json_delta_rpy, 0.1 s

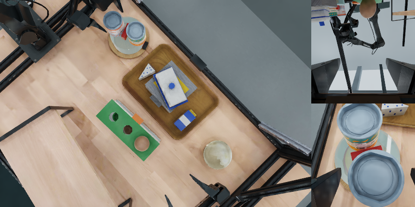R -224 -282 120, -9 56 -82, 99 15 0, 80. L -31 219 195, -11 -99 -3, 99 -11 11, 80. Camera -113 39 732, -4 -5 -100, -73 69 0

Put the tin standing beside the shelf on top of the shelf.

{"right": {"position": {"x": 0.1, "y": -0.1, "z": -5.2}}}
